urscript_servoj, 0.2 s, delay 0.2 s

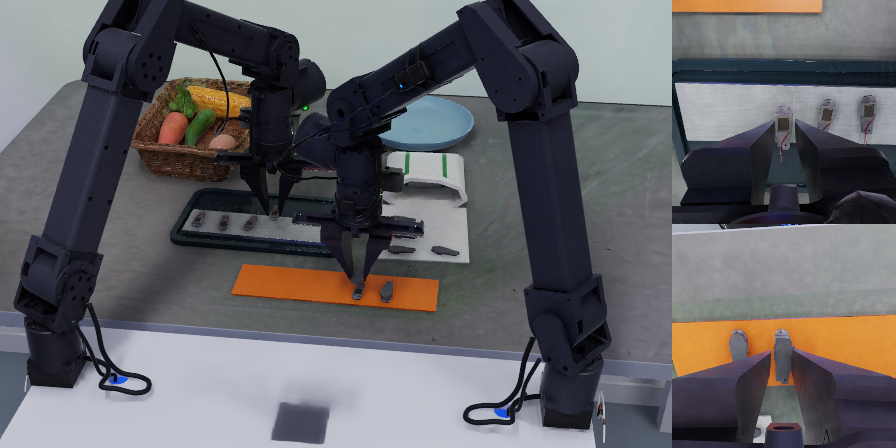R joints 52 112 71 -51 3 56, 206 -38 40, 0 1 -100, 6 100 1, 15. L joints -31 120 93 -62 0 -29, 347 99 48, -2 0 -100, 2 100 0, 13. Camera -820 -138 761, 84 11 -53, 12 -99 0
servoj([0.9009, 1.9500, 1.2349, -0.8937, 0.0482, 0.9800]) # right
rq_move(211) # right
servoj([-0.5328, 2.0977, 1.6305, -1.0809, -0.0050, -0.5044]) # left
rq_move(216) # left

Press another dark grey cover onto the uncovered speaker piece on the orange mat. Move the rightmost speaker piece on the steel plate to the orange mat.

servoj([0.8991, 1.9711, 1.2072, -0.8355, 0.0475, 0.9889]) # right
rq_move(230) # right
rq_move(233) # left
